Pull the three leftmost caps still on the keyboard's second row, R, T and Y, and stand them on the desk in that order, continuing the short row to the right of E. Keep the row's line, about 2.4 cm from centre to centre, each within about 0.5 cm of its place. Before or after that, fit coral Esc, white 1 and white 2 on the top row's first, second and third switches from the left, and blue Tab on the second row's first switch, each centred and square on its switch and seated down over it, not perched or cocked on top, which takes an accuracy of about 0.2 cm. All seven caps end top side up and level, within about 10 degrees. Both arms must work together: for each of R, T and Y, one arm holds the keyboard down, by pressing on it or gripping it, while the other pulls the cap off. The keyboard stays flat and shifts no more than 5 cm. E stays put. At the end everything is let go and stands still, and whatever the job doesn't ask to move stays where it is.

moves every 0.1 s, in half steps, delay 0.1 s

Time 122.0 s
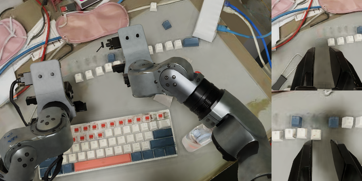C574 R499675319486584552597503522024e543633273 L462662302487570570598500517020e450641235

hold
hold
hold
hold
R495504502502500501493
R491510507500502500493
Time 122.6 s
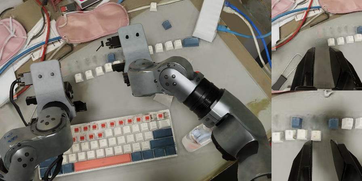C574 R498675320485584552597503522021e542632273 L462662302487570570598500517020e450641235

R487520512
R489528513
R495526509
R500520504
R501510503
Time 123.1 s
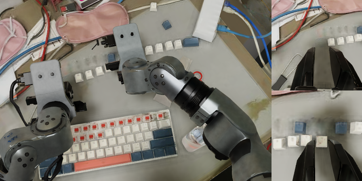C574 R496679322486584552598504521017e539632274 L462662302487570570598500517020e450641235

R500504500
hold
hold
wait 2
R500502500
R500504500
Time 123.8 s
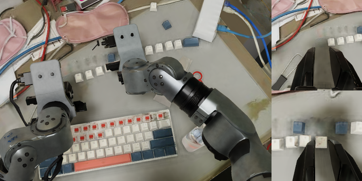C574 R496680322486584552598503521017e538632274 L462662302487570570598500517020e450641235

R500508500
R500510500
R502512501
R502508501
R503506499
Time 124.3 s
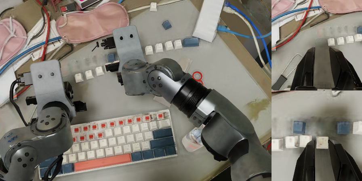C574 R496681322486584552598503521017e538632274 L462662302487570570598500517020e450641235

R503504499
hold
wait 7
R502500501500502500489
R500500500500502500489
R500500500500500500494
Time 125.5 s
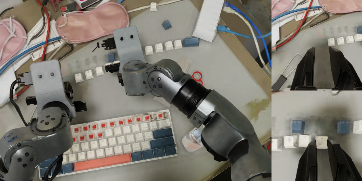C574 R496682322486584552598503521013e538632274 L462662302487570570598500517020e450641235

R500500500500500500494
R500500500500500500494
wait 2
R501498503
R502496505
R504496506500492500490
R506498507500486500490
R502498505502488501490
R497500501502492501490
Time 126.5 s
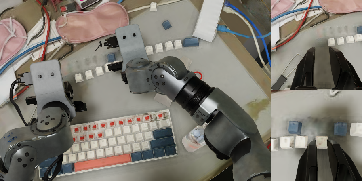C574 R497682323484584551597503525013e539631274 L462662302487570570598500517020e450641235

hold
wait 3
R498498499
R496498499
R496498499500500500514
R497498501500500500509
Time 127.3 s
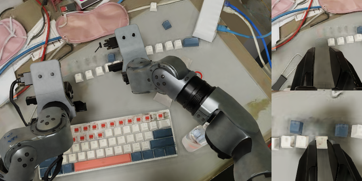C574 R497682323482584551596503527016e539631274 L462662302487570570598500517020e450641235

R497498501500500500506
R497496501
R497492501
R496486500
R496482500
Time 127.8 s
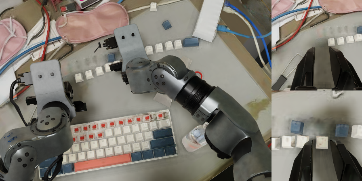C574 R497681322483584551596502527022e539631274 L462662302487570570598500517020e450641235

R493476502
R497474501
R499472502
R491476501499504502500
R484484498499508502500
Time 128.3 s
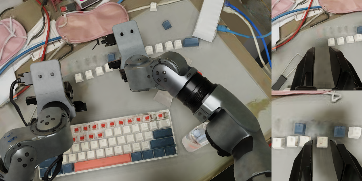C574 R496677322483584551596502527022e538630275 L462662302487570570598500517020e450641235

R475494493499512502500
R473500492500516500500
R476502495502516501500
R485504499502514501500
R495502502502508501500
